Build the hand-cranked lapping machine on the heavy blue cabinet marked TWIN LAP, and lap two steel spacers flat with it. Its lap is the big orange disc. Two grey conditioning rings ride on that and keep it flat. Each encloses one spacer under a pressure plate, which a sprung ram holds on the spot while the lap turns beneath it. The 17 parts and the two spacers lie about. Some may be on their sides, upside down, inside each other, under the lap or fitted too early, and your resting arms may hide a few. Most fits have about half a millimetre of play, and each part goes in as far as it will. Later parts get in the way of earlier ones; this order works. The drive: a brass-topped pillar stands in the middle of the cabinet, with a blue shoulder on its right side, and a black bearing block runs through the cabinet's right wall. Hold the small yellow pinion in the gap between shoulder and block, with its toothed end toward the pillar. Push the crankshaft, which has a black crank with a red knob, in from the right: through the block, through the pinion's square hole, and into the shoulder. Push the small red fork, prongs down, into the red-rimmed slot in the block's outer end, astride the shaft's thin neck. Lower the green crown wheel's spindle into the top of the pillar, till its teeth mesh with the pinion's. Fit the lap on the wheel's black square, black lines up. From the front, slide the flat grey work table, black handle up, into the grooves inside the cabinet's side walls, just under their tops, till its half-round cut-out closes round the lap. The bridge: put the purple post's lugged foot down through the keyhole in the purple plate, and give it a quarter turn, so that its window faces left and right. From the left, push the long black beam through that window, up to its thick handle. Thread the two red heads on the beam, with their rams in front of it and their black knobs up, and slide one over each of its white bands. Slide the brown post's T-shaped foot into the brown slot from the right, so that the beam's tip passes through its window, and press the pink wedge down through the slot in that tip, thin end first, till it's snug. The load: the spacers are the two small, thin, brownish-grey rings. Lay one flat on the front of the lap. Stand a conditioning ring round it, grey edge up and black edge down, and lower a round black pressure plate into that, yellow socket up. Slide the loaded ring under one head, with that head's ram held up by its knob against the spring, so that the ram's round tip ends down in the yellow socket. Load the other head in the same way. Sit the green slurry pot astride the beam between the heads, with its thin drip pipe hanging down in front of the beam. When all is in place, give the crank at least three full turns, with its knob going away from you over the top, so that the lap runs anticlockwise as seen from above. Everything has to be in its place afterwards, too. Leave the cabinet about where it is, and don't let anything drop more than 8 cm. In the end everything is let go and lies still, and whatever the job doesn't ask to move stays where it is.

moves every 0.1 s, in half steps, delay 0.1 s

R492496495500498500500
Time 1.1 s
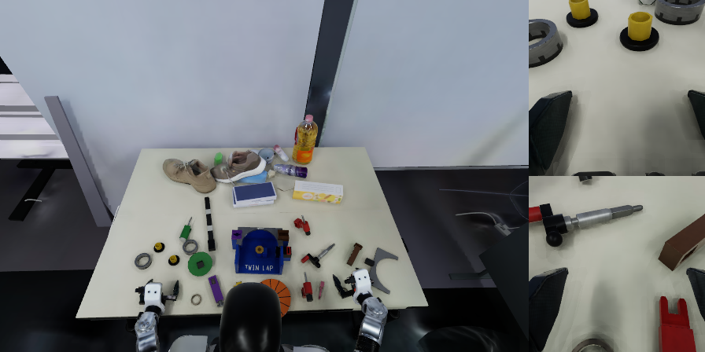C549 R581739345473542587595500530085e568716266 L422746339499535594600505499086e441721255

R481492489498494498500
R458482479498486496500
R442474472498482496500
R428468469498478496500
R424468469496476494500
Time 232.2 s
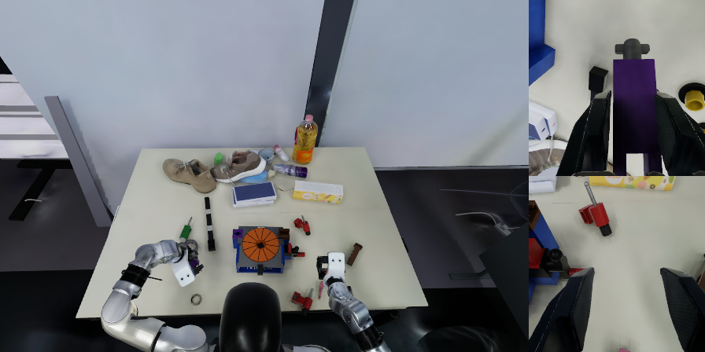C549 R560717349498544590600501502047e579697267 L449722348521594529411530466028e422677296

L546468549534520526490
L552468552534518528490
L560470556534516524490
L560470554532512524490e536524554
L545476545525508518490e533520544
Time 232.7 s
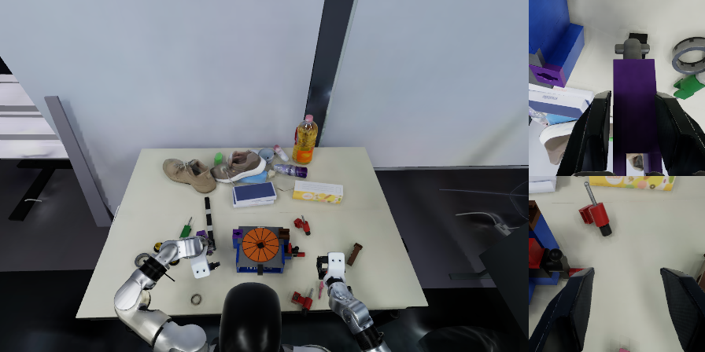C549 R560717349498544590600501502047e579697267 L461716358510588547403518487028e426680305

L551474544525508516490
L552470550527506516490
L560474550525506516490
L549482545521502515490
L539486539519502513490
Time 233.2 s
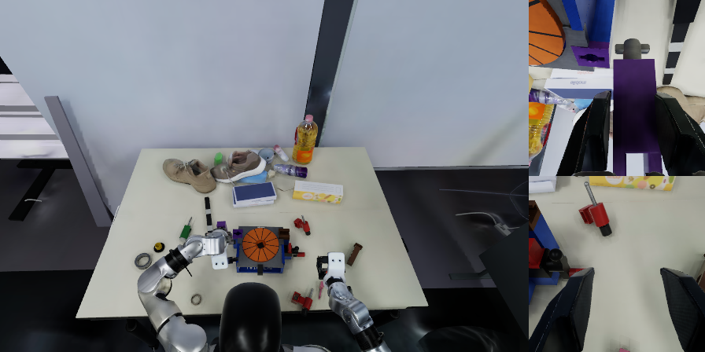C549 R560717349498544590600501502047e579697267 L475713367505580560400508499028e436683315

L532488534517500509490
L528486528515500507490
L520486521510500503490
L517488517510500503490
L513492515508500503490
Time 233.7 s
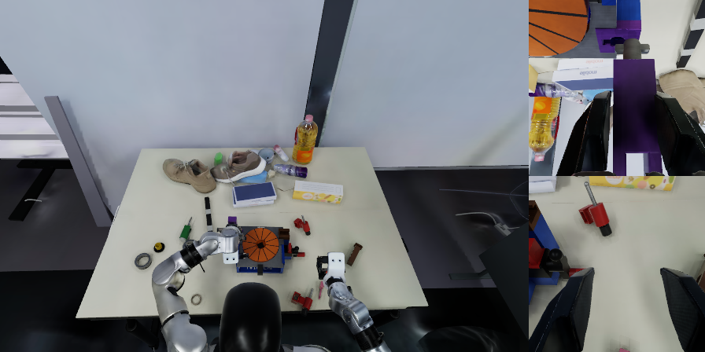C549 R560717349498544590600501502047e579697267 L481713372501576565400501500028e443684319

L517492515508502501490e513488507
L513490515508500501490e510486505
L515492513508500501490
L509498511506500502490
L507498510506500500490
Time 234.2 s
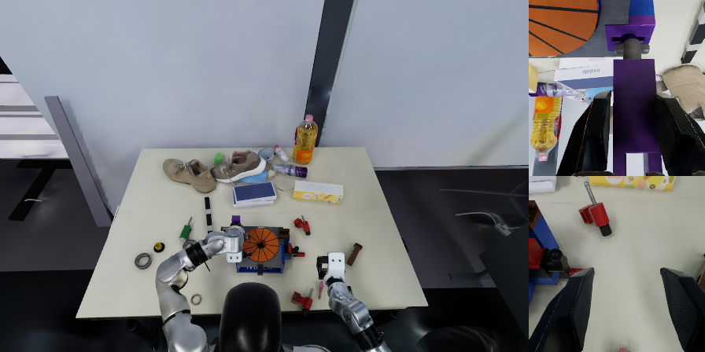C549 R560717349498544590600501502047e579697267 L484713374500574567400499501028e446683320

L505494508506500500490
L504492506
L504492504
L502492504
L502492504
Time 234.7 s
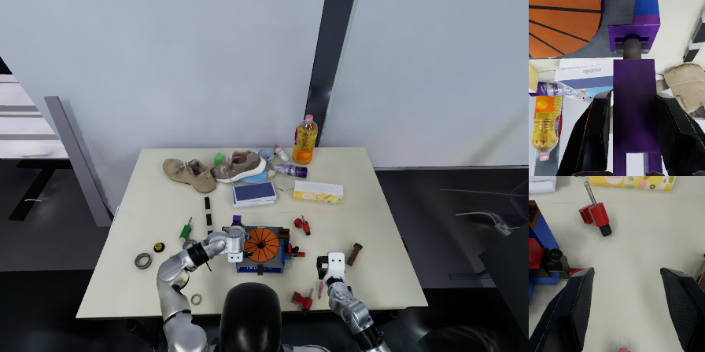C549 R560717349498544590600501502047e579697267 L484714375500573568400498501028e446683321

L502490504
L502492504
L502492504
L502492504
L502490504
L502492504
L502492502
L502492502
L500494504502500496490
L498496506500498494490
L498498504
L498498504
L502502502
L502504502
L500506504
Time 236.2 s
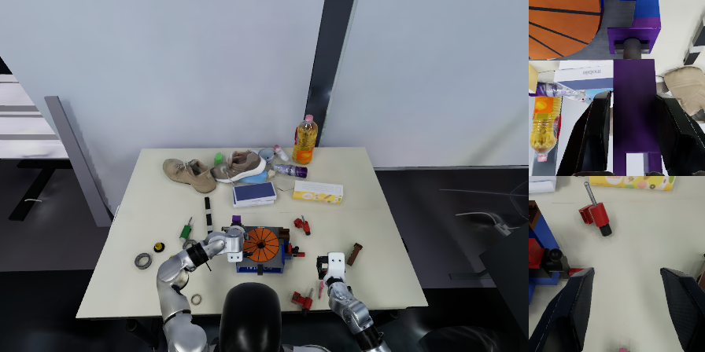C549 R560717349498544590600501502047e579697267 L484715375501574568400500501028e446684321

L502506504
L502510502
L502514502
L502512500
L502512500
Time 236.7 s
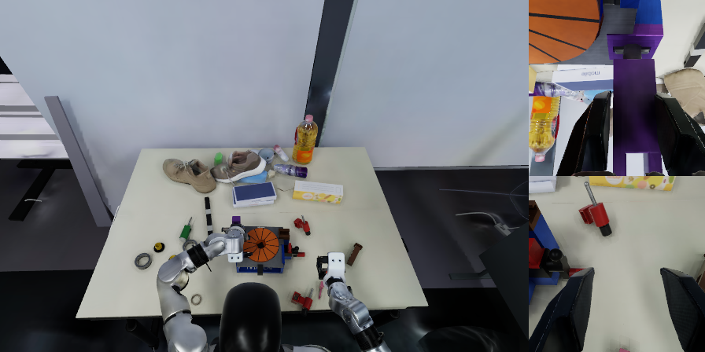C549 R560717349498544590600501502047e579697267 L484717376501573568400501500028e446685320

L502512500
L502512500
L502508500
hold
hold
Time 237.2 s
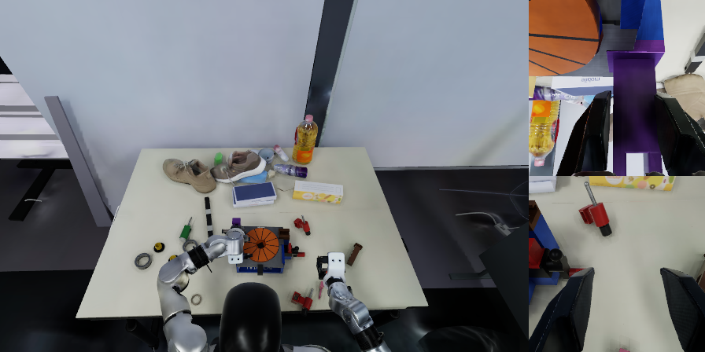C549 R560717349498544590600501502047e579697267 L484720376501573568400501500028e446687320

hold
hold
L502500500502506500490
L502500500502512500490
L500498500500526500490
L500500500500536500490
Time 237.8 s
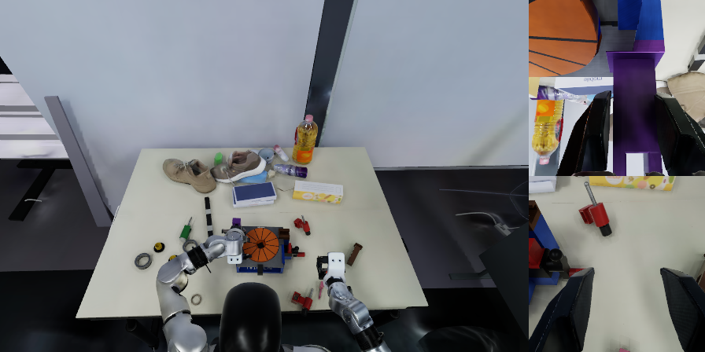C549 R560717349498544590600501502047e579697267 L484720376504573569400501504028e445686320

L500500500500542502490
L500500500500544502490
L502500498500546502490
L502498498500546500490
L500500500500546502490
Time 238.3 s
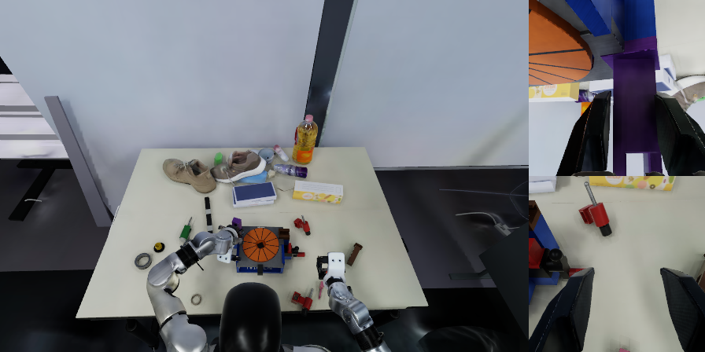C549 R560717349498544590600501502047e579697267 L484720376523572565405501532028e440683318

L502500498498546502490
L500500500498544502490
L500500500498544500490
L500500500500544500490
L500500498500546500490
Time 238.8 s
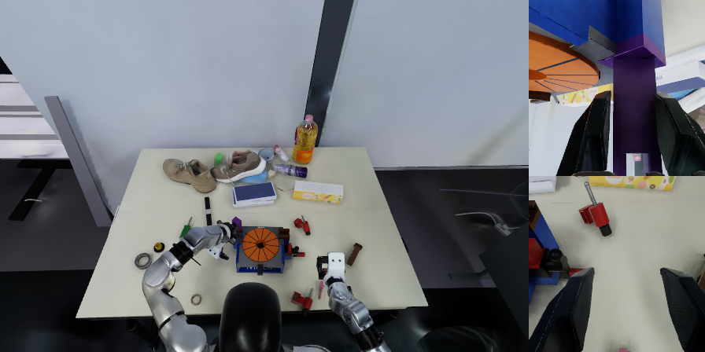C549 R560717349498544590600501502047e579697267 L485720376545573552424501565028e439680317

L500500500500544500490
L498500500500542500490
L498500500500534502490
L500500500500526500490e515484507
L500500500500514502490e510484505
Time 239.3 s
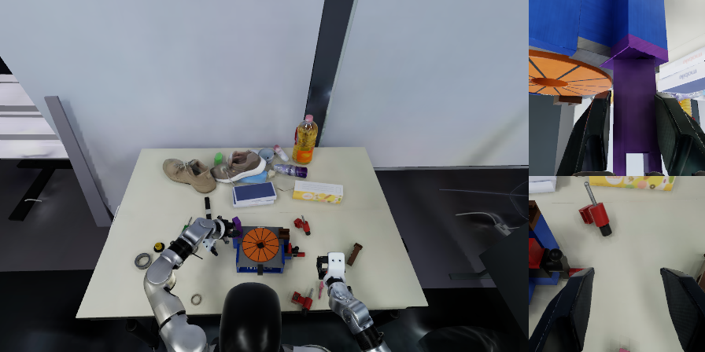C549 R560717349498544590600501502047e579697267 L485720375559572536447501585028e440679318

hold
hold
hold
hold
L498498502498498498522
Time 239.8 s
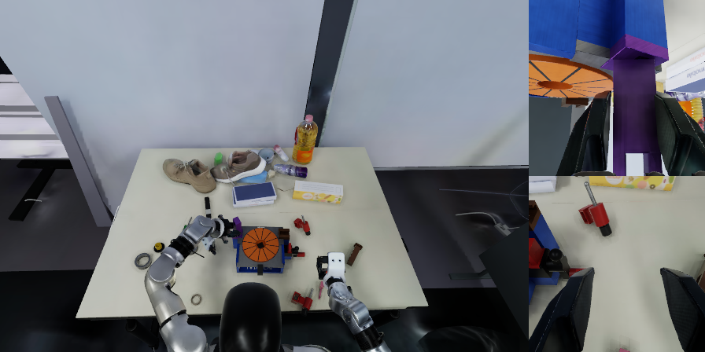C549 R560717349498544590600501502047e579697267 L485720375560573533451501587028e441677318

L498498502498498498522
L500498502500498500519
L502496502
L502496502
L502494500
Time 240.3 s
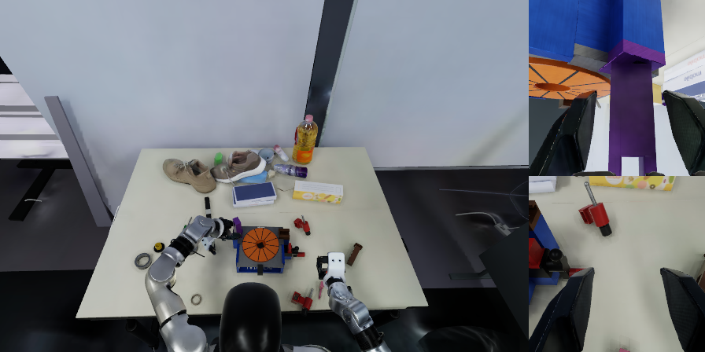C549 R560717349498544590600501502047e579697267 L484721376559573533450502586049e441677318

L502494500
L504494500
L502494502
L500494502
L502494502
L500490498
L496486496
L487476493
L483468491
L483468489
L487474491e491468489
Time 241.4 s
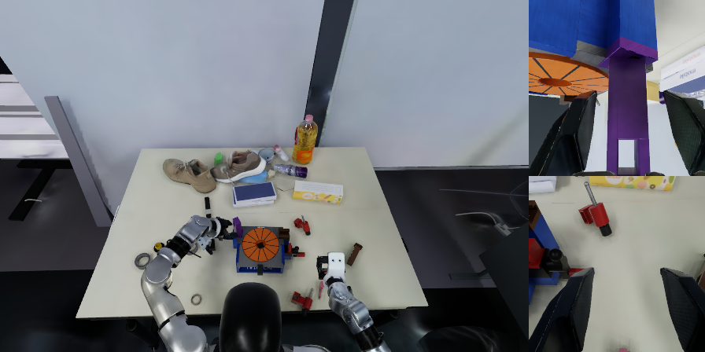C549 R560717349498544590600501502047e579697267 L481718375559573534449501586049e439675317

L495472490e497464490
L497474488
L496464478
L500442474
L502430470500502498495
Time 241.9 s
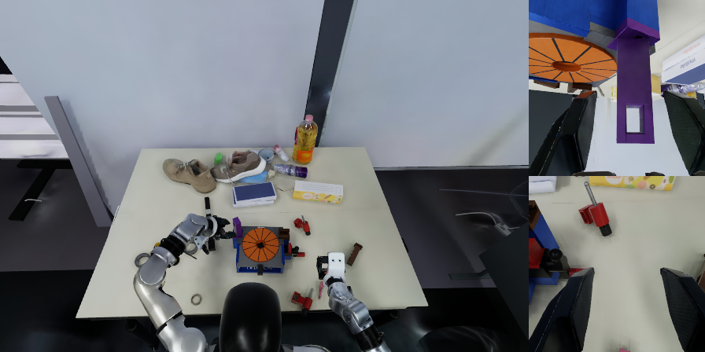C549 R560717349498544590600501502047e579697267 L480711372559573534450501587049e438669314

L504430468500502498495
L502444474498502498495
L503456480
L503478488
L502486494
